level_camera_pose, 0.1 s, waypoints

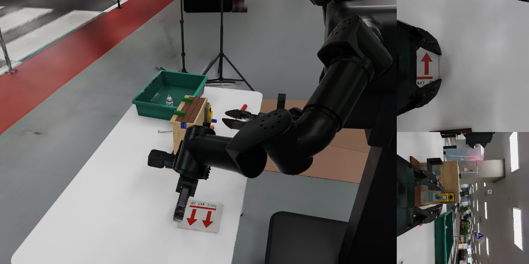R 98 700 1204, -96 -8 25, 25 5 97, 48. L -57 838 844, -21 98 3, 18 1 98, 78. Camera 837, 0 54 84, 100 0 0
R525675551404492525525505597048 L486709461479598503518501598078

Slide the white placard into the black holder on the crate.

R525675551403493525525504597049 L492710459480598503517501599079
